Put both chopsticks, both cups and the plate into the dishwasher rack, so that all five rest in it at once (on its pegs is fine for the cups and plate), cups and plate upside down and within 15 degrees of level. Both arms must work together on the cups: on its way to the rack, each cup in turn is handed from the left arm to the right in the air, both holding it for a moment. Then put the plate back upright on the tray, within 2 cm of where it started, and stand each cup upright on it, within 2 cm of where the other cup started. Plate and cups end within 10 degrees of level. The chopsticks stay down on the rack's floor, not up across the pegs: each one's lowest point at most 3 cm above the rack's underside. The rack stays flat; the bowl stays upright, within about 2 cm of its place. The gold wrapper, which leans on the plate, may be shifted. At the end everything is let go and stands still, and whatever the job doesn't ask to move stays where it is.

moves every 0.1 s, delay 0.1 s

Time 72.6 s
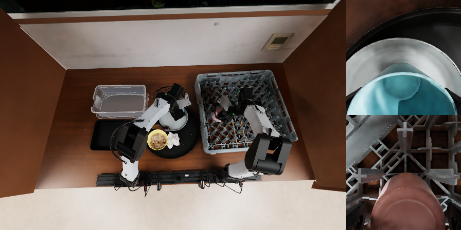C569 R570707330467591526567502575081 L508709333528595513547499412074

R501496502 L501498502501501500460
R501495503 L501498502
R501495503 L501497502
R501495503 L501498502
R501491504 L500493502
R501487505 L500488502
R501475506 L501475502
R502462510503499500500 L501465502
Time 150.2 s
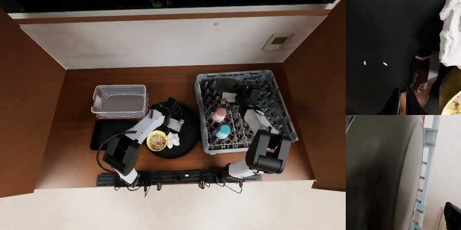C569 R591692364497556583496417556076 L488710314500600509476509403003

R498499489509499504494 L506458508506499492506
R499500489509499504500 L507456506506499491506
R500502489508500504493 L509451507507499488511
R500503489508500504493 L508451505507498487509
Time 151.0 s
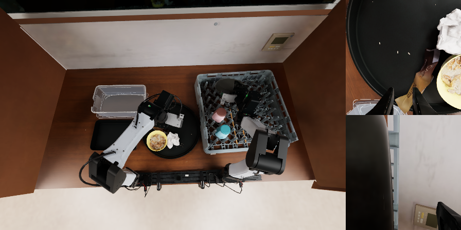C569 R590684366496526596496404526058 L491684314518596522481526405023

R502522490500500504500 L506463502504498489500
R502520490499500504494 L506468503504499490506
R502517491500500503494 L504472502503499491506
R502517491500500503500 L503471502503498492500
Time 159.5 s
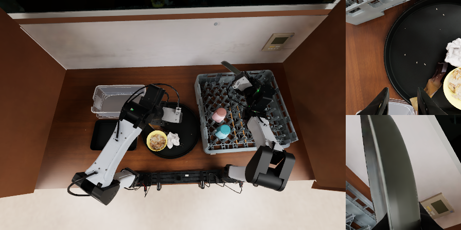C569 R590657366494511599574434512017 L493663313536588532490538408029

R500500500494507577490
R500500500494507578490
R500500500494507578490
R500500500494507578490
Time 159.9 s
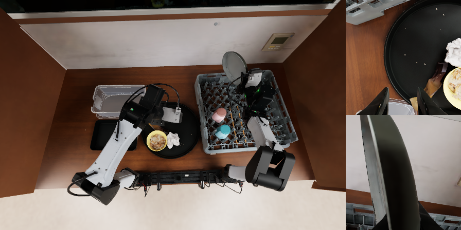C569 R588657366494511599600503506017 L493663313536588532490538408029

R501500501494507577490
R496501499494503557490
R492501497495500536490
R480503491494494521490
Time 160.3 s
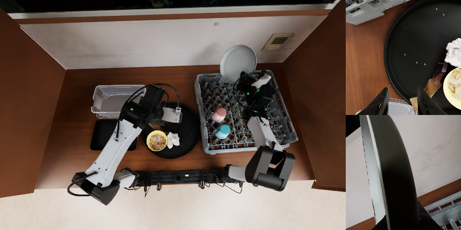C569 R587657365492512599580560499017 L493663313536588532490538408029

R471503487494489514490
R460505483494484512490
R452511481492481511490
R457517483491483509490
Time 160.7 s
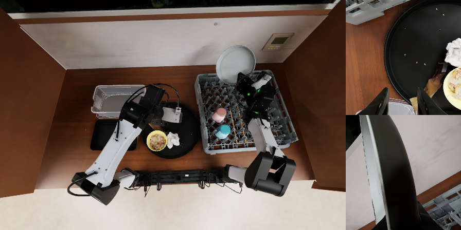C569 R579655361480514597571570504017 L493663313536588532490538408029

R457521481490483509490
R455523479489483510490
R460522481491484508490
R458521480491483509490
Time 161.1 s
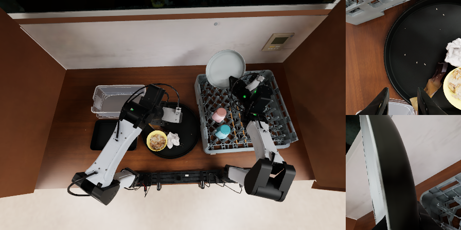C569 R567656356464518592563577510017 L493663313536588532490538408029

R457523478489482509490
R460523480489484508490
R458521479490483508490
R456521477490483509490
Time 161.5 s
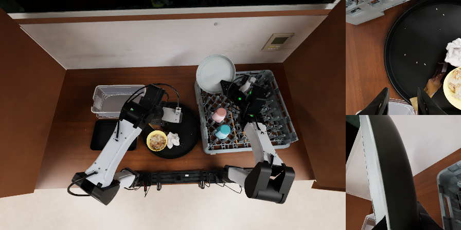C569 R557658352450520584556582514017 L493663313536588532490538408029

R461522478490484508490
R460523477488483508490
R458523476488483509490
R462522478489485508490
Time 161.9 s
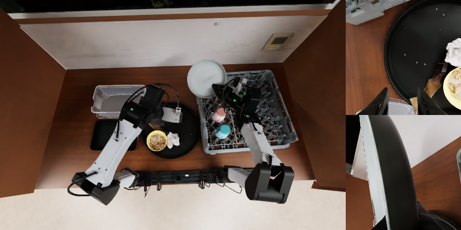C569 R545660347436521574546587516017 L493663313536588532490538408029

R462526479487484507490
R461529480485484506490
R466529483486486505490
R465534486484487503490
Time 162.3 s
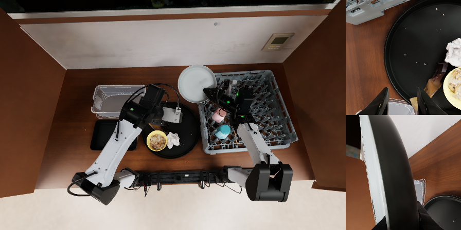C569 R534663342424522562538592513017 L493663313536588532490538408029

R464536488481487502490
R469532491484489501490
R470526494486490500490
R471522494488490500490
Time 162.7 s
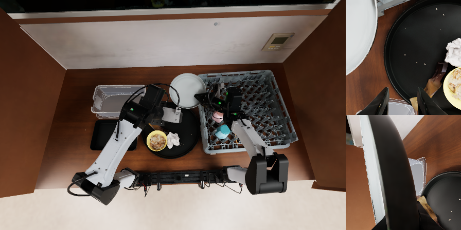C569 R526671339419531550536593501017 L493663313536588532490538408029

R470523494487490500490
R479520495490492500490
R482517495491493500490
R483515495492493500490
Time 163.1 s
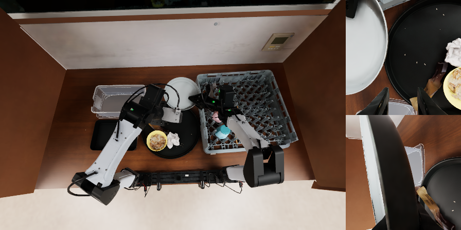C569 R520676338416536541537593494017 L493663313536588532490538408029

R481516494492493500490
R483517494493494501490
R485516495493494501490
R487514495494495501490
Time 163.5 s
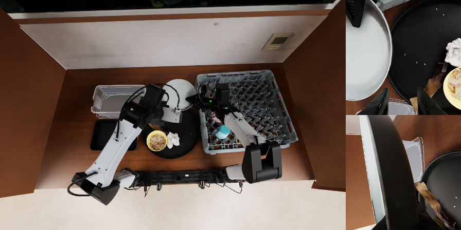C569 R516678337415538536537592490017 L493663313536588532490538408029

R487512495494495500490
R487512494494494500490
R486513495494494500490
R489513495495495500490
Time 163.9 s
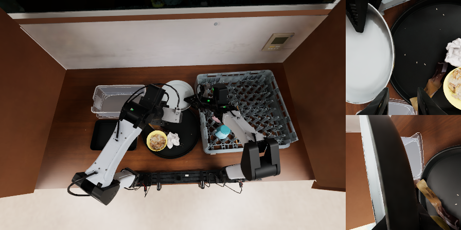C569 R514679338414539533537592487017 L493663313536588532490538408029

R491512494496495500490
R493510495497496501490
R493509495497496501490
R493509495497496500490
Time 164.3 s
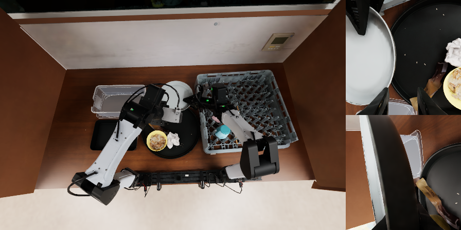C569 R513680337414539531537592487017 L493663313536588532490538408029

R493510495497496500490
R493509496497496500490
R493510495497496500490
R493510495498496500490
R493510495498496500490
